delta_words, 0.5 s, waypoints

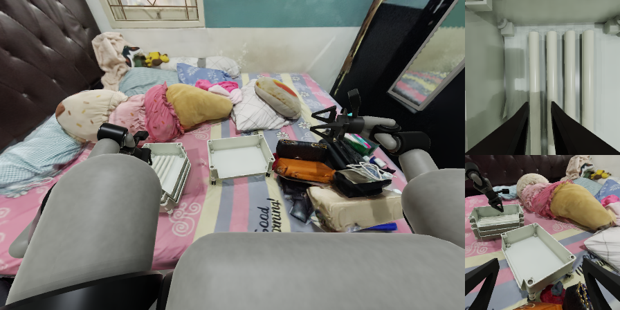R 291 316 466, -91 15 38, 39 1 92, 89. L -373 521 449, 4 93 36, 100 -1 -7, 24. Base. Camera 644, 0 72 69, 100 0 0

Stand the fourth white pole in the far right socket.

R right 0 tipaway 0 close 1 L left 11 down 42 near 29 tipnear 21 tipleft 2 close 1 B500500500
